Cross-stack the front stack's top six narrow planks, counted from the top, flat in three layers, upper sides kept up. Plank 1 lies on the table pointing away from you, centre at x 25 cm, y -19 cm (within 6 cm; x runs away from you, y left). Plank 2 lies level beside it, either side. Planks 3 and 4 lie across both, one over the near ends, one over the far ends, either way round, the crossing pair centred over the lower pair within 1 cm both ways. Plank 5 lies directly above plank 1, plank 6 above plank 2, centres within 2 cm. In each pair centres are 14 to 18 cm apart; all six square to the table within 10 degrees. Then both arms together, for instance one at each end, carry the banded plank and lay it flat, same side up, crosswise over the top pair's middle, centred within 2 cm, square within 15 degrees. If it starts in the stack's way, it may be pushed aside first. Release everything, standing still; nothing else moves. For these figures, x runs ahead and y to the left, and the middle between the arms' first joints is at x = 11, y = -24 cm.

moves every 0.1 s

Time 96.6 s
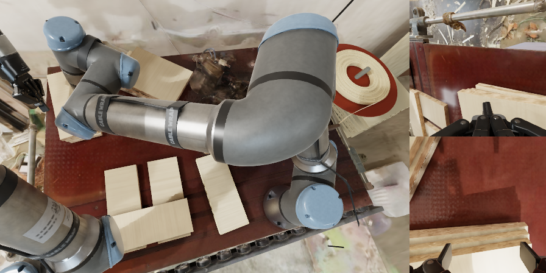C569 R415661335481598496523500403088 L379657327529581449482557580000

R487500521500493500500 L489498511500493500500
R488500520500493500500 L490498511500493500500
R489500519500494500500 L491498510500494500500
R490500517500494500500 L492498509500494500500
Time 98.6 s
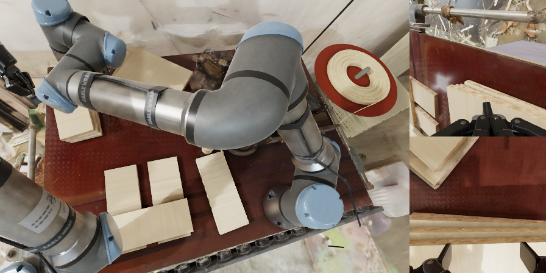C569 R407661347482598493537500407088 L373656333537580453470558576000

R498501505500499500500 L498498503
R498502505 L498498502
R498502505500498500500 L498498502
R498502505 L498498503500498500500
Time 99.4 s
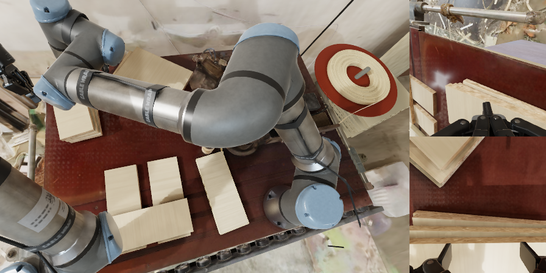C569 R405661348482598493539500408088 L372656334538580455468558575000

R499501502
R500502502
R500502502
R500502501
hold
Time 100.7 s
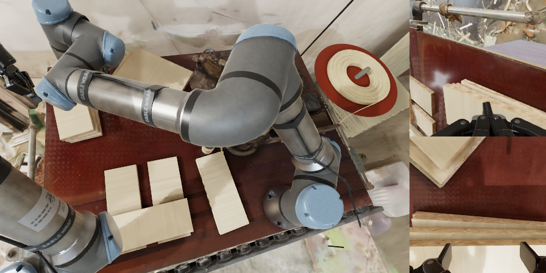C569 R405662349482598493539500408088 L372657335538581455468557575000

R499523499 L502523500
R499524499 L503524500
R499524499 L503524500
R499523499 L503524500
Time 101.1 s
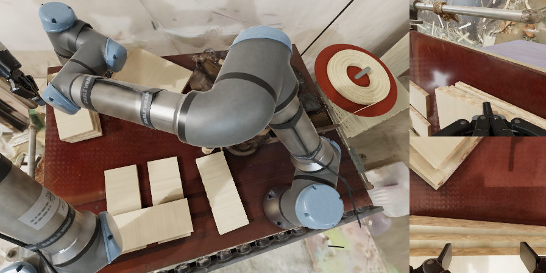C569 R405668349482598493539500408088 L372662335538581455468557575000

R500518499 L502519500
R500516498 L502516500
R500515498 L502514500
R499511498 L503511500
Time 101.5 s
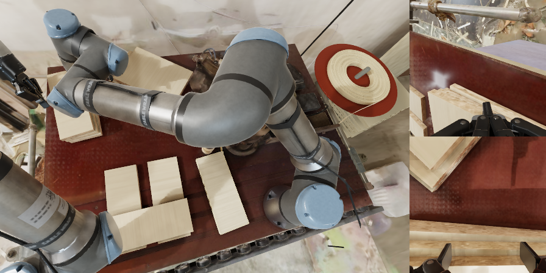C569 R405672349482598493539500408088 L372667335538581455468557575000

R498508498 L503508500
R498505498 L504506500
R497503497 L504504501
R497502497 L504502501
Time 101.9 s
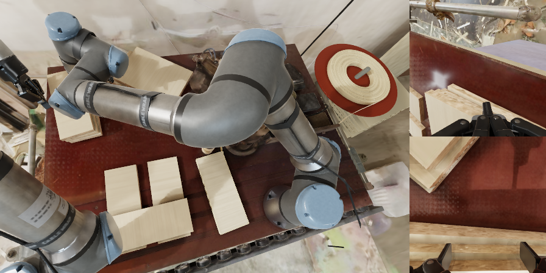C569 R405674349482598492539500408088 L372668335538581455468557575000

R496501497 L505502501
R495500497 L505501501
R495500497 L506501501
R494499496 L506501502
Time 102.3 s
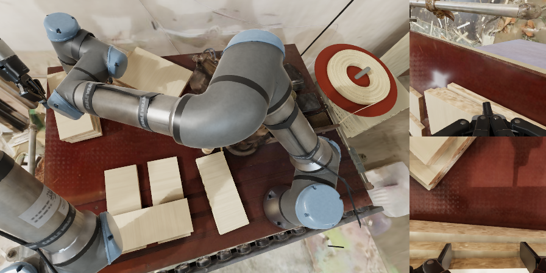C569 R404674348482598492539500408088 L373669335538581455468557575000

R493498495 L507501502
R493497494 L507501502
R493496494 L507500502
R494493495 L506497501
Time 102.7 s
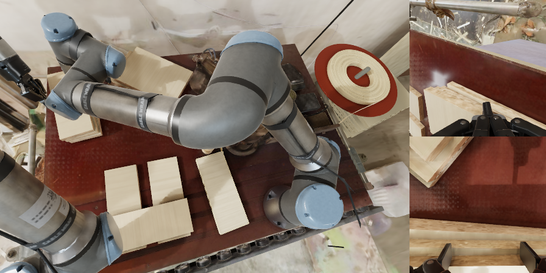C569 R403674348483598493539500408088 L374669336538581455467557575000

R494490495 L506494501
R494484495 L506488501
R494479495 L506482501
R494478495 L506481501
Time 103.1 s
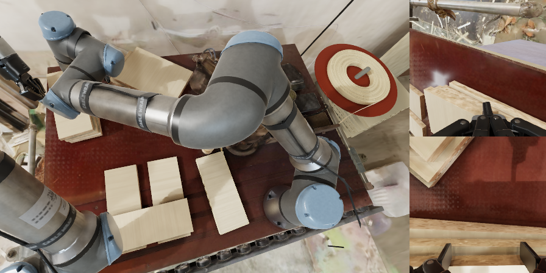C569 R403672348484598492539499408088 L374667335538581455467558575000

R494480495 L506485501
R494485495 L506490501
R494489495 L506494501
R494491495 L506496501
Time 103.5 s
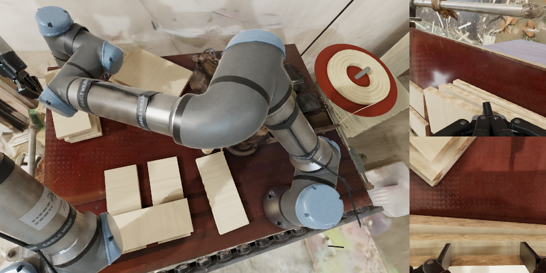C569 R403670348484598492539499408088 L374664335538581455467558575000

R494492495 L505497501
R494492495 L505498501
R494493495 L505498502
R494493495 L505498502
R494493495 L505498502
R494493495 L505499501
R494493495 L505499501
R494493495 L505499501
R494493495 L505499501
R494493495 L505499501
R498493491500502501500 L508499499500503500500
R502493486500504501500 L512499497500505500500
R506493482500506501500 L515499495500508500500
R508494479500508502500 L517499493500509499500
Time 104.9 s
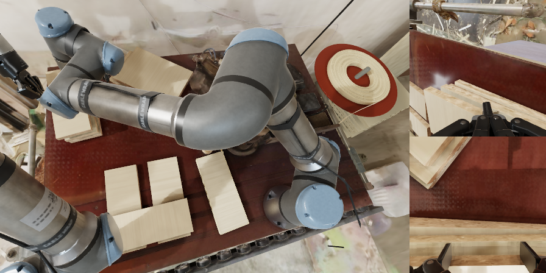C569 R405669346484598493536499407088 L375664335536581453470558576000

R510494478500509502500 L518499493501510499500
R510494477500509502500 L518499492501510499500
R510493477500509502500 L519499492501510499500
R510493477500509502500 L519500492500510499500
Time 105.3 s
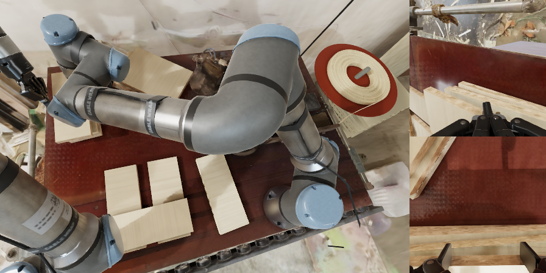C569 R408669342483598494528499404088 L378664333532581451476557578000

R510493477501509502500 L519500492500510499500
R510493477501510502500 L519500492500510499500
R510493477501510502500 L520499492500511499500
R510493477500509502500 L520499492500510500500
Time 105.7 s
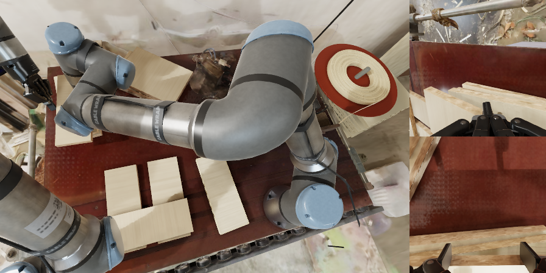C569 R412669338483598496521500402088 L381664331529581449482557580000

R510493477500509502500 L520499491500510500500
R510494477500509502500 L520500491500510500500
R510494477500510502500 L520500491500511499500
R510494477500510502500 L521500491500511499500
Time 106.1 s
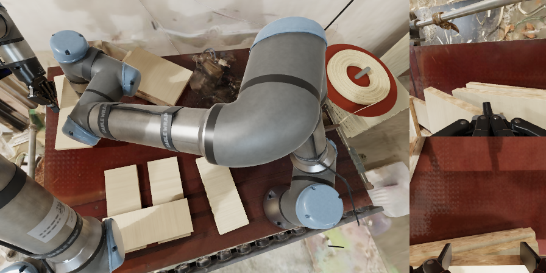C569 R416669333483598498512500401088 L384664329524581446489557581000

R510493477500510502500 L521500491500511499500
R510493478500510502500 L521500491500510499500
R510493478501510502500 L521500491500510499500
R510493478501510502500 L521500491500510499500
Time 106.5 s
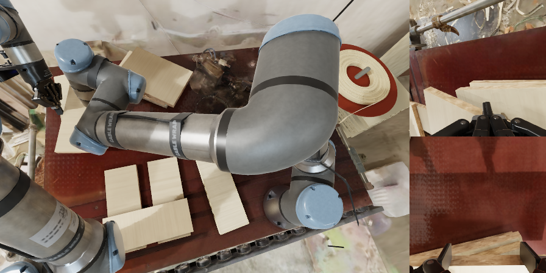C569 R420669328483598499503500400088 L388664327519581444496557582000

R510494478501510502500 L521500491500511499500
R510494478500510502500 L522500490500511499500
R510494478500510502500 L522500490500511499500
R509494478500510502500 L522500490500511499500
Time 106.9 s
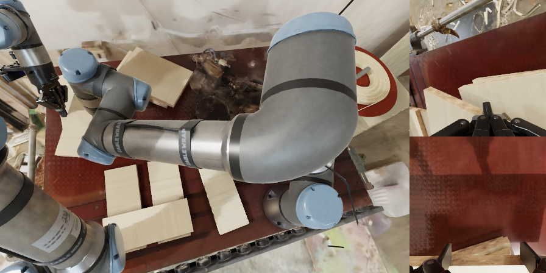C569 R423669323483599501495500400088 L391664325514581443504557582000

R509494478500510502500 L522500490500511499500
R509494479501510502500 L522500490500511499500
R509494479501510502500 L522500490500511499500
R509494478501510502500 L523500489499511499500
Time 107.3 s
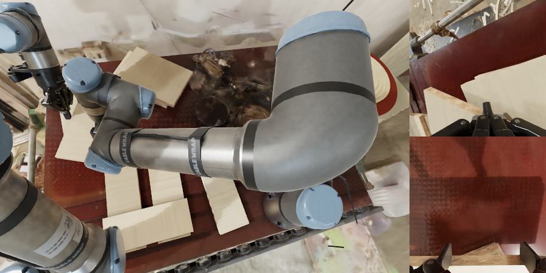C569 R426669319483599502487500401088 L394664323510581442510557582000

R510494478500510502500 L523500489499511500500
R509494479500510502500 L523500489499510500500
R509495479500510502500 L523500489500510500500
R509495479500510502500 L524500489500510499500
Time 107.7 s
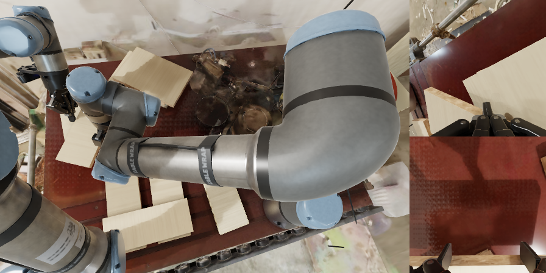C569 R430669314483599504478500402088 L399664321503581441518557580000

R509495479501511502500 L524501489500511499500
R509495479501511502500 L524501488500511499500
R509495478501511502500 L524501488499511499500
R509495479501511502500 L524501488499511499500
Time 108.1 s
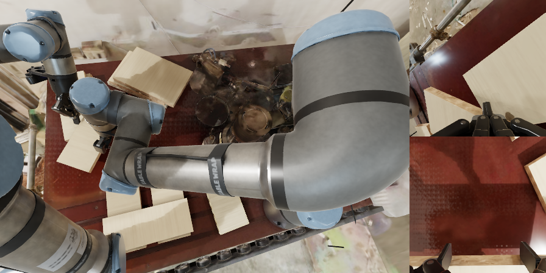C569 R434669309484599506469500405088 L403664319498581441525557578000

R509495479501510502500 L525501488499511499500
R509495479500511502500 L525501488499511499500
R509495479500511502500 L525501487500511499500
R509495479500511502500 L525501487500511499500
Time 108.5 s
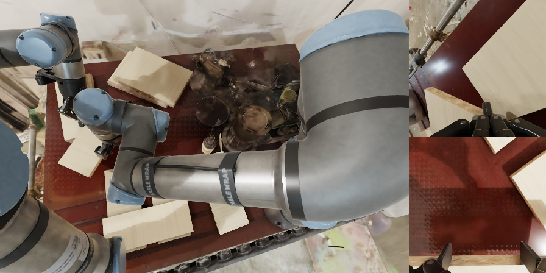C569 R437669305485599507462501408088 L407664317494581441531558576000

R509495479501511502500 L525501487500511499500
R509495480501511502500 L525501487500511499500
R509496480501511502500 L526502487499511499500
R509496480501511502500 L526502486499512499500
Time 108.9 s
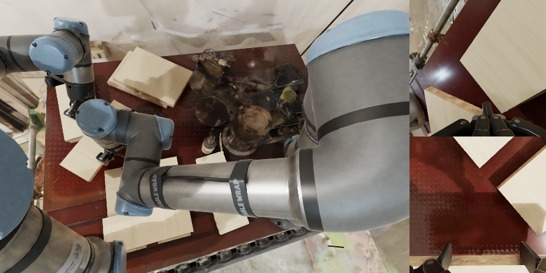C569 R440670299486599509452501412088 L412664314488581443538557572000

R509497480501511502500 L526502486499512499500
R509497480501511502500 L526502485499512499500
R509497480501511502500 L526502485500512500500
R508497480500511502500 L526503485500511500500
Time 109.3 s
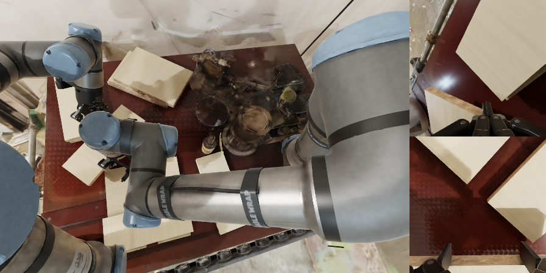C569 R444670294486599510444501417088 L416665312482581444545557568000

R509497480500511502500 L526503485500511500500
R509498480500511502500 L526504485499511499500
R509498480501512502500 L527504484499512499500
R509499480501512502500 L527504484499512499500
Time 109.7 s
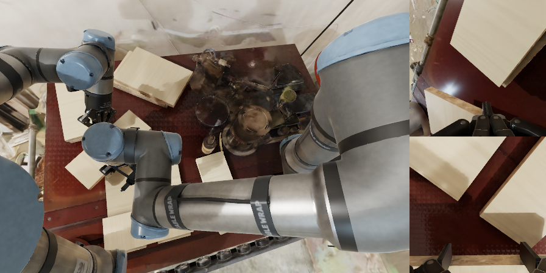C569 R447671289487599511437501423088 L421666309477581446551557564000

R509499480501512502500 L527504484499512499500
R508499481501511502500 L526504484499511499500
R508499482501511502500 L526504484499511499500
R508499482501511502500 L526504484499511499500
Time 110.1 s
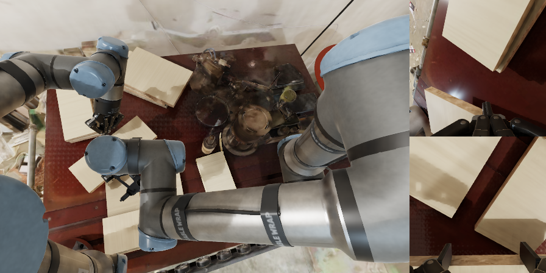C569 R449671285488598513430501428088 L426666307473581448557557559000

R508500482501511502500 L526505484499511499500
R508500482501511502500 L526505483499512500500
R509501482501511502500 L526505483499512500500
R509501483501511502500 L526505483499511500500
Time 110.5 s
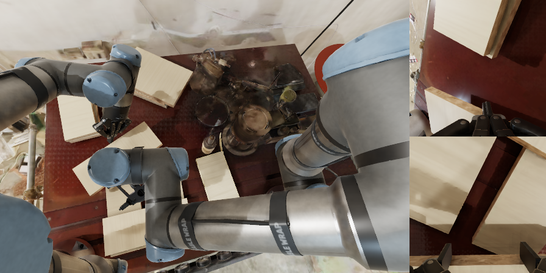C569 R452672279489598514424501436088 L431667304467581451562558553000

R508501483501511502500 L526505483499511499500
R508501484501511502500 L525505482499511499500
R508501484501511502500 L525505482499511499500
R508501484501511501500 L525505482499511499500
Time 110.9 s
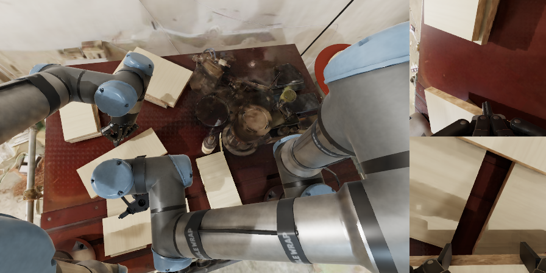C569 R455674275490598515418501443088 L436669301463581454567557547000

R508502484501511501500 L525506482499511500500
R509502485501511501500 L525506482499511500500
R509502485501511501500 L525506481499511500500
R509502485501511501500 L525506481499511499500
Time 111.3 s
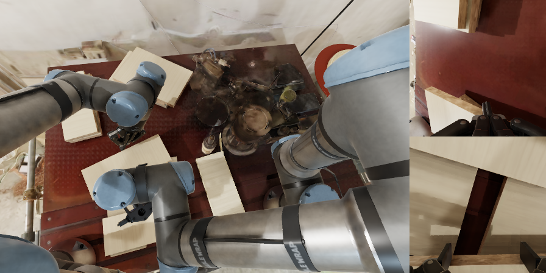C569 R457675271492598516414501449088 L441670299459581457570558541000

R509502485501511501500 L524505481499511499500
R508502485501511501500 L524505481499511499500
R509502486501511501500 L524505481499511500500
R508502486501511501500 L523506481499511500500
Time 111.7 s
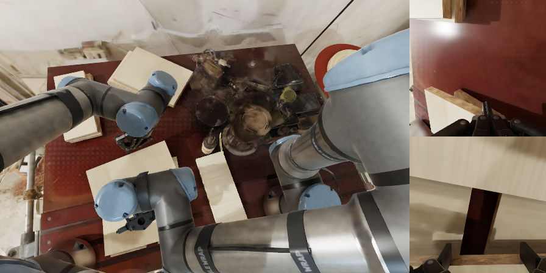C569 R460676266493598517409501459088 L446671296455581461574557534000

R509503487501510501500 L523506481499510500500
R509503487501510501500 L523506481499510500500
R509503487501510501500 L523506481499510500500
R509503487501511501500 L523506481499511500500
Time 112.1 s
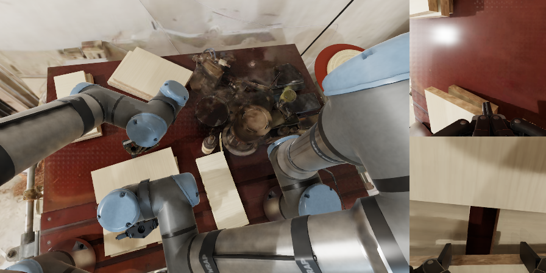C569 R462677262495598517406501466088 L451672293452581465577558528000

R509503487501511501500 L523506480499511500500
R506502491501508501500 L518505483499508499500
R505504493501507501500 L515508485499507499500
R504507495501505501500 L512511486499505499500
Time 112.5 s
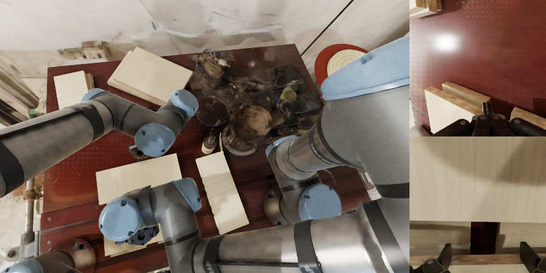C569 R464678259496598518404501473088 L455673290450581469579557523000

R502509498501504501500 L509512488499504500500
R501510500 L507513490498503500500
R500509501 L504511491
R500507502 L503509492
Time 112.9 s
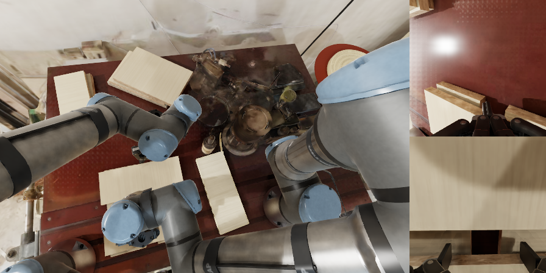C569 R465680258496598518403500476088 L457676289449581471579557520000

R500505501 L502507494
R500503501 L501505496
R500501499 L501503498
R500500498 L501501500
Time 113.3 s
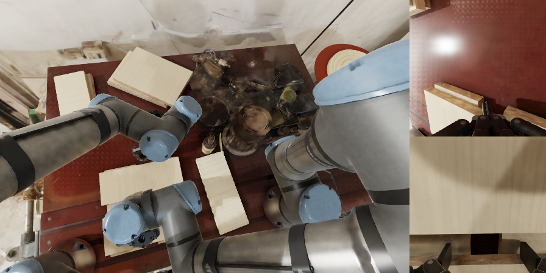C569 R465681258496598518403500476088 L457677289449581470579558519000

R501500497 L500500502
R501499496 L500499503
R502496495 L499495504
R502492495 L499491505
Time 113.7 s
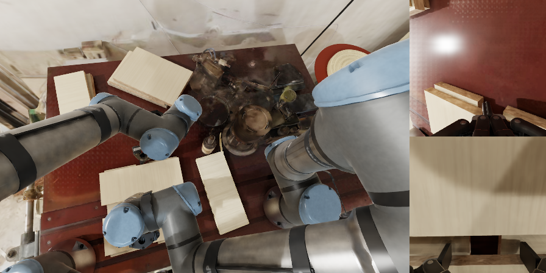C569 R465681257496598518403500476088 L457676289449580470580558519000

R502486496 L499486504
R501481497 L499481503
R500477497 L500478502
R500476498 L500477502
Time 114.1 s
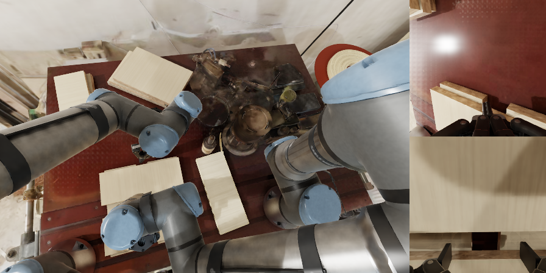C569 R465678256496598519403500476088 L457673290449580469580558519000

R500481498 L500482501
R500486498 L500487501
R499491499 L500492501
R499495499 L499495501
